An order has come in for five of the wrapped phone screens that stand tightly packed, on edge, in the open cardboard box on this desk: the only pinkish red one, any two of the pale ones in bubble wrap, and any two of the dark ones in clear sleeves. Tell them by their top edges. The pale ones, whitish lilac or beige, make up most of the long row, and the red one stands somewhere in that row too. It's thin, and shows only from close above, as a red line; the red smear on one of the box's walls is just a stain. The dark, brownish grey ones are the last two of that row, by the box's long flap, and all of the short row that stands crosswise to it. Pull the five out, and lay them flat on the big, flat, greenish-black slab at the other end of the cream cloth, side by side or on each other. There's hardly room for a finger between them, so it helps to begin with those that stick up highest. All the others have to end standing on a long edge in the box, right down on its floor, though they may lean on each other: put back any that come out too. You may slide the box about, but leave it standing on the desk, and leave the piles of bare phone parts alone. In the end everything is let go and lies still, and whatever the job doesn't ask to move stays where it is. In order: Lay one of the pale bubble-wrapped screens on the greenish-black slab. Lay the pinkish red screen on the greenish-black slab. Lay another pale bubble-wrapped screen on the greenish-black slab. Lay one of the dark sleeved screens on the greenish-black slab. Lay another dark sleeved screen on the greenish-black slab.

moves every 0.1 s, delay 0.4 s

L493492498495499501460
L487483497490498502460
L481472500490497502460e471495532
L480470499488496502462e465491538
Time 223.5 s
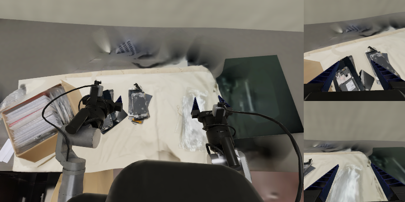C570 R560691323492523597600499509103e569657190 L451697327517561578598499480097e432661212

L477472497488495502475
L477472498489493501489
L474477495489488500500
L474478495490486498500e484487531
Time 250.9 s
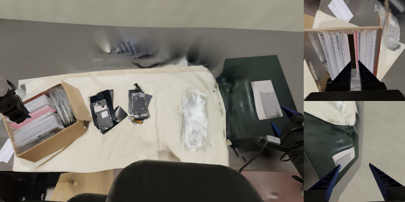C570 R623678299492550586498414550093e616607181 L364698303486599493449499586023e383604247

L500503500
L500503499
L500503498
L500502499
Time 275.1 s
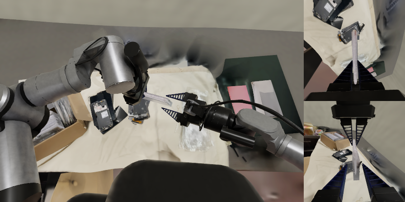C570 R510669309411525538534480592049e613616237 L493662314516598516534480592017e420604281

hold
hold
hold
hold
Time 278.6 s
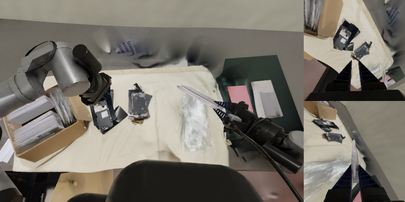C570 R562672308439544565536442573018e623601209 L454669314506599516560484579023e396599266

R536504503506505490490 L473511496499505503500
R535504503506506491490 L473511496500505503500
R536504503506506491490 L473511496500505504500
R535503503506506491490 L473512495499505504500
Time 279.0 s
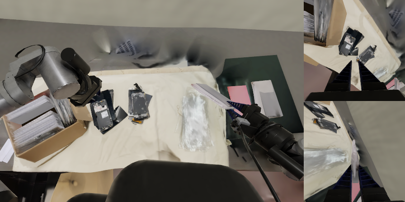C570 R578674309451546574531430564018e622603201 L442673314502599516567487573023e391597260

R536504504506506490490 L474511495499505503500
R535504503506505490490 L473511496499505503500
R536503503506505491490 L473511496500505503500e493502488
R536503503506506491490 L472511496500505504500e493502488
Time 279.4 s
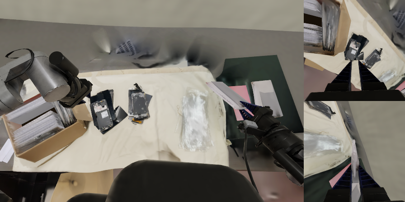C570 R590676310462545581527422556018e620607195 L432677313499598517572489568023e387596256

R536504503507506491490 L473511496499505503500
R535504503506506491490 L474510497499505503500
R535505503506505491490 L473511495499504503500
R535504503506504491490 L473512495500505503500
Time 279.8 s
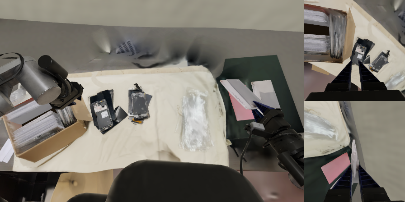C570 R604677311474543587519414548018e617614190 L421680313495598518578492562023e385595252

R535509502505504492490 L472512495500504503500
R534510502504503493490 L473513495499503503500
R530512501503502495490 L476512496499502502500
R525512501502501496490 L480511496
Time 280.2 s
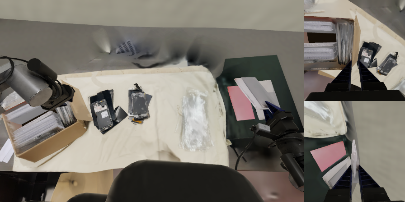C570 R618680311485538591510409539018e612623188 L410684313493598519583495556023e383594249

R519511501501501497490 L484509496499501501500
R512505501 L491506496
R509504501501500498490 L493506497
R509505501 L492506497
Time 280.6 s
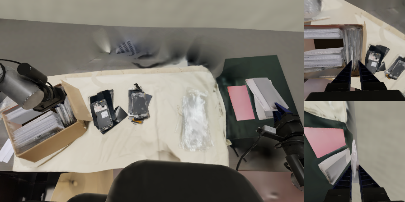C570 R629685311490535593503407535018e608630189 L401688312491598520585497553023e381594246

R509506500 L492507496
R508504500500500499490 L493505497
R507504501 L494505497
R506503501501500498490 L495505497
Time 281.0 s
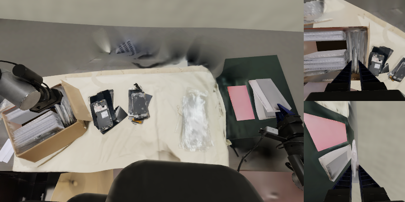C570 R633688311491535593501406535018e607634192 L397690312490598520585498552023e381594245

R506503500 L495505496
R506503500 L496505497
R505501501 L497504497
R502500501 L500503497
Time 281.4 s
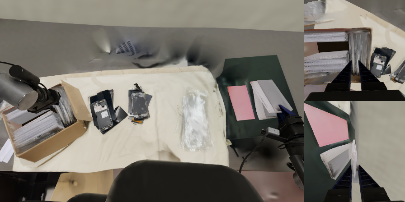C570 R636690311492535593499406535018e606635194 L395691312490598520585498552023e381594245

L501502497
L501502497
L501502497
L501502497
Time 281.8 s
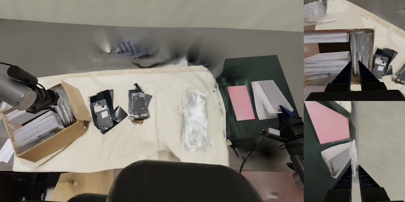C570 R637691311492534594499406534018e606636195 L393692312490598520585498553023e381594245

L501502497
L501502498
hold
hold
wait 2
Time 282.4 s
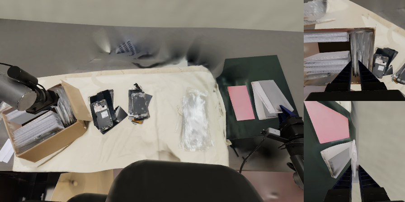C570 R637691311492534594499406534018e606636195 L393692311490598519585498552023e381594244

R500502501496500500540 L500507500
R499504502493500499540 L500512500
R498503502494499498540 L499510500
R497504501494499499540 L499508501
R499504500494500500533 L499508501
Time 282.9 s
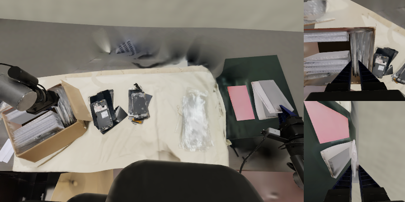C570 R637691312492536593500407536025e607635195 L394693311490598519585498552023e381595245

R499503500495499499519 L500508500
R499504500496499499505 L499507501
R499503501496500500500 L500507501
R499503501496500500500 L499507501
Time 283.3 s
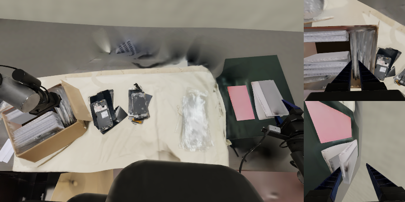C570 R637692313492544589498410544090e611629197 L394698311490598519585498552023e381598245

R499502501496499499500 L499505501
L499503501
hold
hold
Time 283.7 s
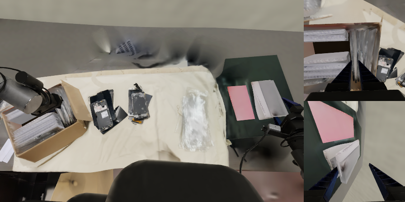C570 R637693313492549587498413549092e613626198 L394700311490598519585498552023e382599246

hold
hold
hold
hold
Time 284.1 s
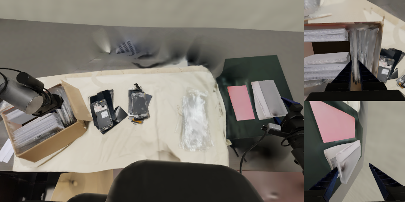C570 R637693313492551586497414550092e615624199 L393701311490598519585498552023e382600246

hold
L500500500500500500478
L500500500500500500478
L500500500500500500490
L500500500500500500492
L500500500500500500492
L500500500500500500492
R501500489 L500489500
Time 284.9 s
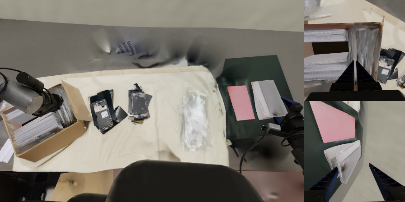C570 R637693313492551586497414550092e615624199 L393701311490598519585498552009e382600246

R502500477 L500478500
R499495472 L500467502
R494488474 L501463502
R493486477 L501464503
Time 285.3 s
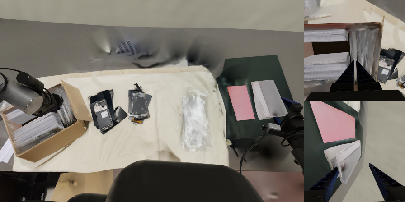C570 R637693312492551586497414550092e615623197 L393700311490598518585498553009e381598245

R483474486 L501457502
R474461494 L501448502
R468456499 L500453504
R469460497 L501465503
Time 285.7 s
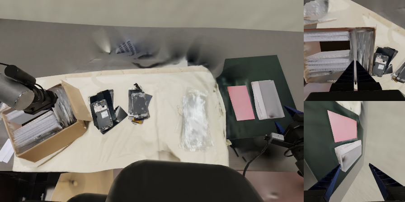C570 R635690301492551586497414551092e614617188 L393687310490598518585499553009e380590243

R481477498 L501482501
R493493499 L501493502
L502498500
L501498500
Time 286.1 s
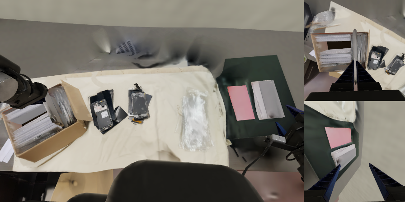C570 R625674299493551586497414551092e616606182 L393670310490598518585499553009e380583241

L501498501
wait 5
R488499500499499504460 L510500501500499499492
R477498500497498508460 L520500502500497498492
R467497501495496510460 L528499503500496497492
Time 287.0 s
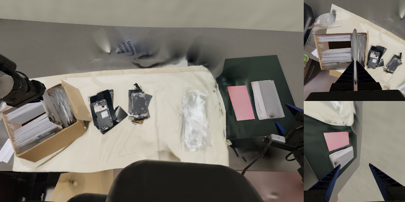C570 R623672299492551586497414551092e617601181 L393668311490598519585498552009e380582240

R464497501494495511478 L530499503500495497492
R463497501494494512490 L532499504500495497492
R464497501494495511500 L532499504500495497492
R464497501494495511500 L531498504500495497492
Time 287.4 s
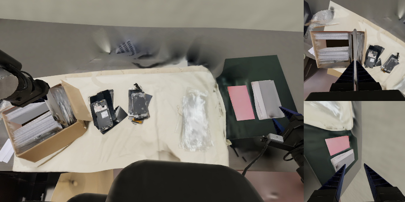C570 R616672299485553584504416554047e618597183 L400668311492598518582496557009e381583243

R463497500494495511500 L531498503500495497492
R464497500494495511500 L532499503500495497492
R463497500494495512500 L532499504500495497492
R463497500495495512500 L531499504500495497492
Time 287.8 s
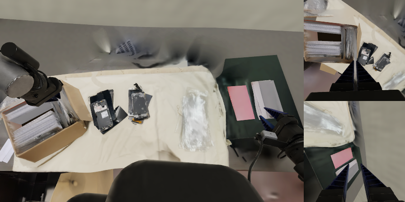C570 R601670300470556577515422561038e620591190 L413668312495598517577493564009e382587247

R464497500495495511500 L531499503500495497492
R464496500494495511500 L531500502500495497492
R463496501494495512500 L531500502500495497492
R463497501494495512500 L530500503500495497492e511516515
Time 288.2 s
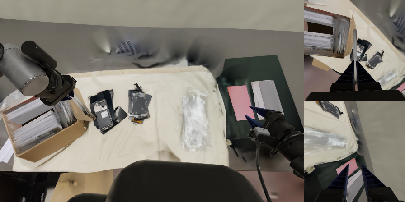C570 R587669300456555571523431569038e622587197 L426667314498599517570490570009e385592253

R465497500494495511500 L531499503500495497492e513516515
R466496500495495511500 L531499503500495497492
R465496501495495511500 L531499503500495497492
R465497501495495511500 L531500503500495497492
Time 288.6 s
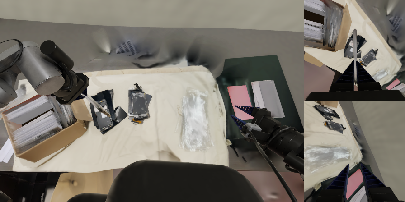C570 R572668300442552563530442576038e623587204 L438667315501599517564487576009e390596259

R465496501495495512500 L530500503500494497492
R465497501494496512500 L530500503500494497492
R465497501494496511500 L530500503499495497492
R465496501495495511500 L530500503499495497492
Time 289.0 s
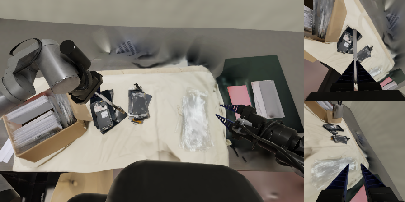C570 R557666301430546554533454582038e623591211 L451667316505599516556484581009e396601265

R465497502495495511500 L530499504500494497492
R466499503496496509500 L530499503500494497492
R466500504496497508500 L530500503500495498492
R466501506497498507500 L530500503500495498492
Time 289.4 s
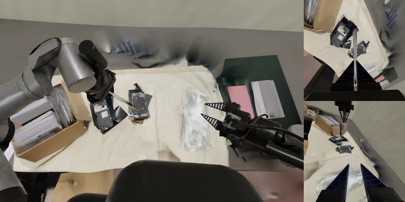C570 R543665301419537546535467588038e623599217 L464666317508598516548482586009e403604271

R466503508498498505500 L531499501500495497492
R470505508498498503500 L527498499500497498492
R476505508499499502500 L522497498500498499492e515494509
R481504507 L518497498e512492507
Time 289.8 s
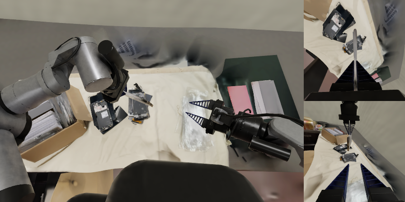C570 R529665303413529541535477591038e620607224 L477666318511598517540480590009e410606276

R489502504 L510499499
R491502504 L508500498
R491504504 L508499498500499500492
R490503504 L509498497
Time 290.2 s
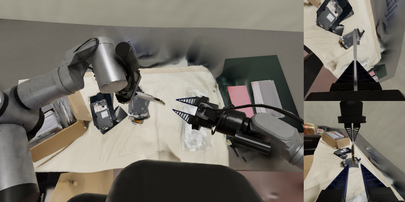C570 R518667306412526539534480592038e617613230 L487665317512598517535479591009e417606279

R492503504 L506499498
R493502503 L506499498
R494502503 L506499498e503492502
R494502503 L505499498e502492502
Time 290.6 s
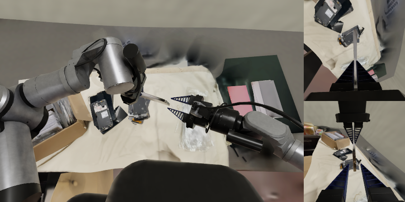C570 R515668307412526539534480592038e615615233 L490664316512598517535479592009e420605281

R494502503 L504499499
R496502501 L503500499
hold
hold
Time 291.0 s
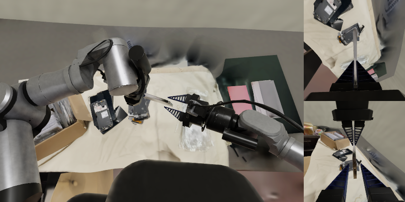C570 R512668309412526539534480592038e614616235 L493663315512598517535479591009e421604281

hold
hold
hold
hold
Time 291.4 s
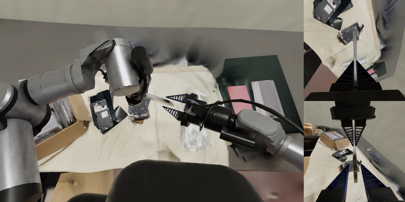C570 R511669309412526539534480592038e613617236 L494663314512598517535479591009e422603282

hold
R500500500500499501462
R500500500500499501462
R501500501500500500476
R500499500500500500491
R500500500500500500491
R500500500500500500491
hold
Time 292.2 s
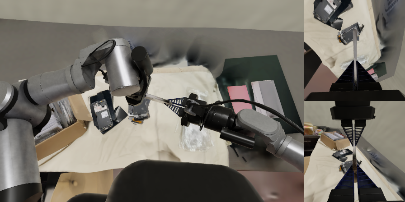C570 R511669309411526539534480592009e613617236 L494663315512598517535479591009e422603282

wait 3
R509497496 L490495502500500500514
R518495493 L481489503499500500511
R527497493501502497491 L468494505499501501508
R529497493503502496491 L468501500499504501500
R530500496505504493491 L466508498499505501500
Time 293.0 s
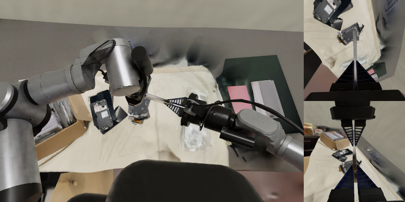C570 R512668308411526538534480592009e614616235 L493662314513598517536480591012e420602281

R531504499506505491491 L468510498499506501500
R530506500507506489491 L467512498498506501500
R531507502508507488491 L467512498498506501500
R530506501508506488491 L466512499498505502500
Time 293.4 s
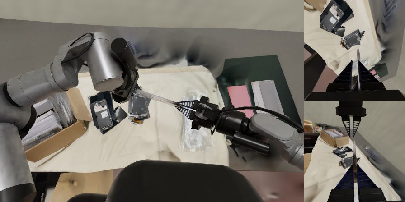C570 R524668306414530542536474590009e618611228 L480662316512598516541481589019e412601277

R530507502507506488491 L467512499499505502500
R530507502507507488491 L467511499499505501500
R531507502508507488491 L466512498498505501500
R531507501508506489491 L466512499498505502500
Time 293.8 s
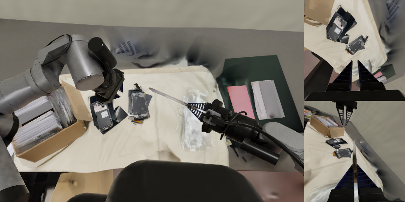C570 R537671306424538553537459583009e621606220 L466666315510599513551484585019e403601272

R531507502508506489491 L467512498498505502500
R531507502508507488491 L467511498499505501500
R530507502507507488491 L466511499499505501500
R530506502507507489491 L466512499498505502500
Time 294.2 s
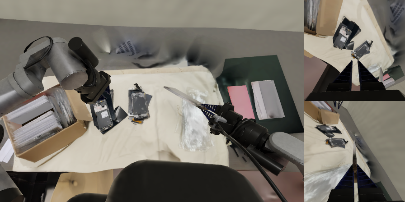C570 R551674307439544565536441573009e622604212 L451671315509599510560487579019e395600265

R531506502508507489491 L466512499498505502500
R531507502508507488491 L466512498499505501500
R532507502508507488491 L465512498499505501500e492505488
R532507502508507488491 L465512498498505502500e494506491
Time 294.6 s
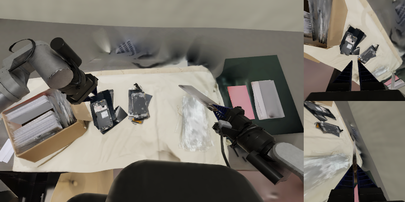C570 R562677308452546574531430564009e622606205 L439675315508599508567489574019e391599261

R533508502507507488491 L466512498498505502500
R533508502507507489491 L466512498498505502500
R533507502508507489491 L465512498498505502500
R533509501507507489491 L465512498499505501500
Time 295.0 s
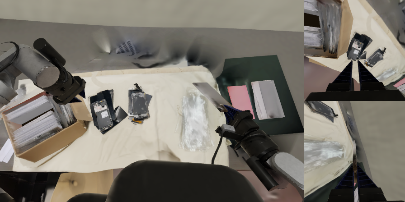C570 R575679308467544583523418552009e619612197 L426680315506600506574492567019e388600257

R533511501506506490491 L465512498499505501500
R532513501505505491491 L465513498498504502500
R532515501504504492491 L466513498498504502500
R520508500502502495491 L480508498
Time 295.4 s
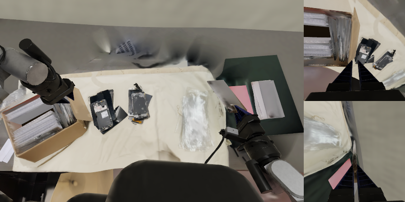C570 R588682309482539590513410542009e613621189 L412684315504600504580494559019e387600255

R518508500501502497491 L483508498500500500500
R517510500502501497491 L481510499500501500500
R519511500502502497491e464531494 L479510498499501501500
R514505501 L489506499
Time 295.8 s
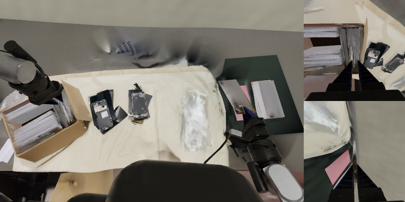C570 R598687309490536593505407537009e603632183 L400688315502600502584498554019e387601254

R510503501 L491506498
R509505501500500499491 L490506499
R510506501500500499491 L490507498
R508504501 L492506499
